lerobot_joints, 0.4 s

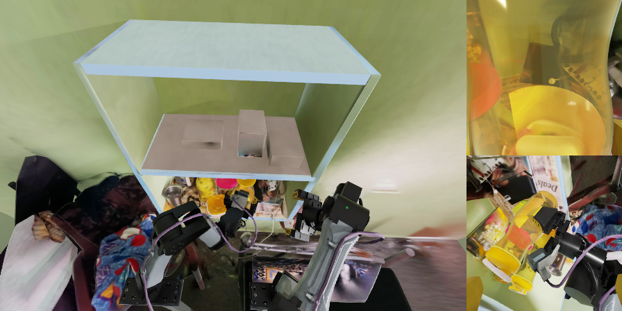R joints -34 62 76 -90 -35 69, 193 -244 280, 48 38 -79, -88 24 -41, 93. L joints -54 118 42 69 -35 -3, 353 -96 115, 94 -32 -10, -32 -95 -1, 87. Camera -105 -44 886, 67 0 -74, 3 -100 3
{"right_j1.pos": -34.0, "right_j2.pos": 62.5, "right_j3.pos": 75.9, "right_j4.pos": -90.5, "right_j5.pos": -35.3, "right_j6.pos": 68.7, "right_grip.pos": 100, "left_j1.pos": -54.1, "left_j2.pos": 118.2, "left_j3.pos": 42.3, "left_j4.pos": 69.2, "left_j5.pos": -35.1, "left_j6.pos": -3.1, "left_grip.pos": 94}

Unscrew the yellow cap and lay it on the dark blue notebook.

{"right_j1.pos": -34.0, "right_j2.pos": 62.5, "right_j3.pos": 75.9, "right_j4.pos": -90.5, "right_j5.pos": -35.3, "right_j6.pos": 68.7, "right_grip.pos": 100, "left_j1.pos": -58.5, "left_j2.pos": 113.4, "left_j3.pos": 39.3, "left_j4.pos": 67.4, "left_j5.pos": -39.4, "left_j6.pos": -3.6, "left_grip.pos": 68}
